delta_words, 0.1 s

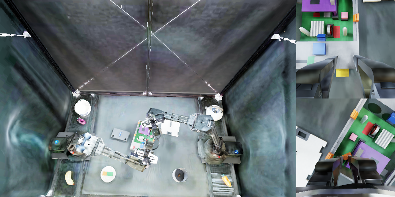R 55 1195 356, 7 98 -19, -96 1 -27, 10. L 20 1181 195, 15 84 53, 96 0 -28, 25. Camera 1251, 2 89 45, 100 -2 0

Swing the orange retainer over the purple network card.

R left 1 up 1 away 3 cw 12 close 10 L right 1 down 4 away 1 tipnear 1 close 1
